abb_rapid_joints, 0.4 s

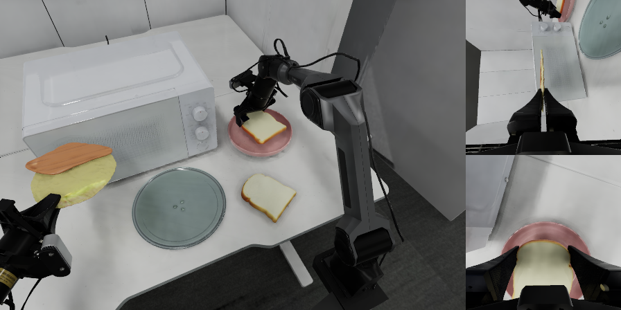R joints -5 130 -104 8 52 -27, 515 -316 66, 26 11 -96, 32 -95 -3, 90. L joints 12 63 -11 61 -55 53, 276 208 249, 84 -53 -14, -11 8 -99, 3. Camera -112 21 727, 58 -26 -77, -40 -92 0
T_ROB_R: MoveAbsJ [-4.6,129.9,-103.9,8.4,52.3,-27.0], vmax, fine, tool0;
T_ROB_R: g_MoveTo 89.5;
T_ROB_L: MoveAbsJ [12.1,62.6,-11.2,61.0,-54.9,52.8], vmax, fine, tool0;
T_ROB_L: g_MoveTo 3.0;

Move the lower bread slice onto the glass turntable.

T_ROB_R: MoveAbsJ [-4.4,129.5,-104.3,7.6,52.6,-26.4], vmax, fine, tool0;
T_ROB_R: g_MoveTo 88.3;
T_ROB_L: g_MoveTo 0.0;
